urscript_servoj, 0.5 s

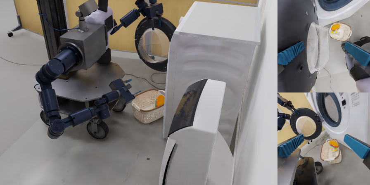R joints 133 -53 21 102 -69 12 -28, 382 -76 452, 34 93 -15, 77 -37 -53, 92. L joints -40 42 -12 -90 -114 118 -34, 363 464 658, 21 -7 -97, -32 -95 0, 91. Camera 917 -1474 1426, -28 78 -56, 94 34 0
servoj([2.3126, -0.9316, 0.3664, 1.7839, -1.2019, 0.2140, -0.4848]) # right
rq_move(0) # right
servoj([-0.6936, 0.7289, -0.2123, -1.5786, -1.9941, 2.0622, -0.5875]) # left
rq_move(3) # left

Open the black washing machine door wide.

rq_move(2) # right
servoj([-0.7048, 0.6663, -0.1921, -1.5347, -1.9738, 2.0855, -0.4017]) # left
